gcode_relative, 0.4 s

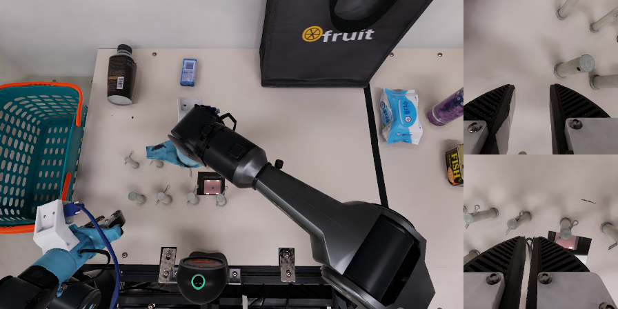R 275 77 102, 13 21 -97, 11 -97 -20, 7. L 144 257 61, 54 -10 -84, 25 -93 27, 32. Camera 107 -24 691, 29 1 -96, 1 -100 -1

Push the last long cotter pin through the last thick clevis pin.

T1 G91 G1 X-13.2 Y41.2 Z1.9 A3.9 B3.4 C-15.7 S2.6
T2 G91 G1 X0.0 Y0.0 Z0.0 A0.0 B0.0 C0.0 S33.1
